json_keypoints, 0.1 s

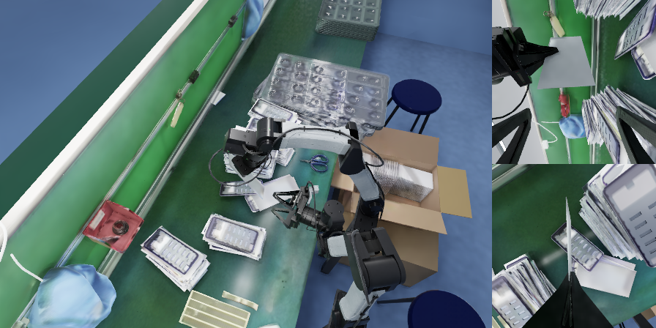R 450 -90 207, 33 -13 -93, -46 -89 -4, 0. L 309 -29 166, 100 -5 -3, -2 3 -100, 98. Camera 221 440 1075, 22 -52 -83, -92 -39 0
{"right": {"points": [409.9, -74.0, 319.3, 454.7, -81.1, 207.8, 445.4, -99.1, 207.0]}, "left": {"points": [188.9, -22.7, 168.9, 307.3, -27.4, 106.7, 310.2, -30.8, 224.8]}}

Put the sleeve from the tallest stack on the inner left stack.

{"right": {"points": [413.7, -76.9, 310.9, 455.3, -81.9, 198.0, 446.2, -99.6, 197.2]}, "left": {"points": [186.9, -29.5, 166.8, 307.3, -33.2, 108.5, 306.2, -40.4, 226.4]}}
